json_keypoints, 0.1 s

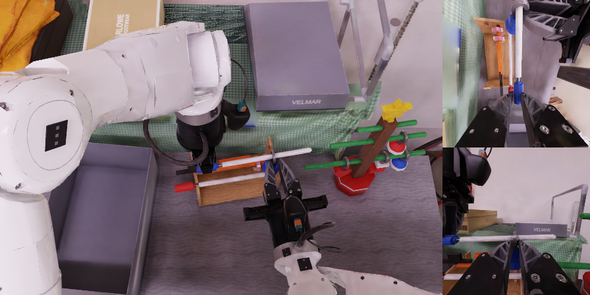R 398 -90 48, 98 18 -1, 18 -98 0, 10. L 387 41 64, -20 -4 -98, -96 -18 20, 16. Camera 24 3 876, 44 0 -90, 1 -100 0
{"right": {"points": [279.8, -112.1, 48.4, 395.0, -75.5, 47.6, 400.5, -104.6, 47.6]}, "left": {"points": [410.5, 45.7, 181.3, 369.4, 37.5, 67.5, 403.9, 44.1, 60.2]}}

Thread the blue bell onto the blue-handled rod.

{"right": {"points": [279.8, -112.3, 48.2, 395.9, -80.3, 47.6, 399.6, -100.0, 47.6]}, "left": {"points": [415.1, 19.7, 181.5, 381.7, 13.2, 66.0, 400.9, 16.8, 61.9]}}
